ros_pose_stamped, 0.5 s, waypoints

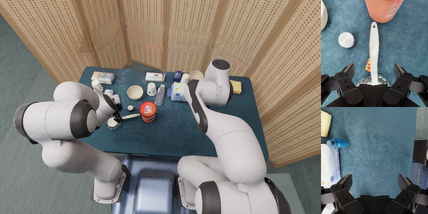R 339 -251 313, 2 0 -100, -100 3 -2, 85. L 363 235 92, 12 -32 -94, -93 -37 1, 73. Camera -160 -39 1131, 50 1 -86, 6 -100 2
right_pose: {position: {x: 0.3389, y: -0.2509, z: 0.3126}, orientation: {x: -0.697, y: 0.717, z: -0.006, w: 0.007}}
right_gripper: {position: 0.0849}
left_pose: {position: {x: 0.3626, y: 0.2353, z: 0.0916}, orientation: {x: 0.814, y: -0.554, z: 0.141, w: 0.102}}
left_gripper: {position: 0.0733}

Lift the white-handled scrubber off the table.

left_pose: {position: {x: 0.3690, y: 0.2220, z: 0.0533}, orientation: {x: 0.814, y: -0.555, z: 0.140, w: 0.098}}
left_gripper: {position: 0.0550}
